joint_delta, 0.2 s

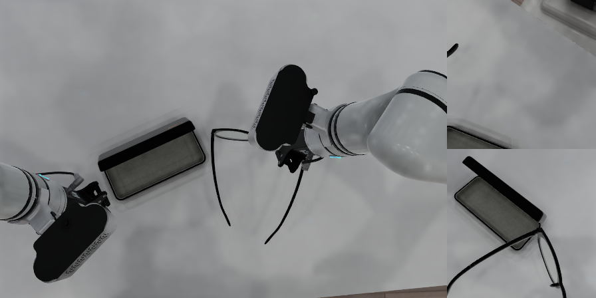R joints 36 102 -106 -98 -137 -90 167, 361 -112 136, 24 25 -94, 84 -55 7, 3. L joints -32 -104 95 91 131 102 -66, 303 171 121, -1 -22 -98, -55 82 -17, 19. Camera 150 12 924, 26 -5 -96, -17 -98 0

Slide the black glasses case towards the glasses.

R521467537564542518445497 L481487538515543491492499
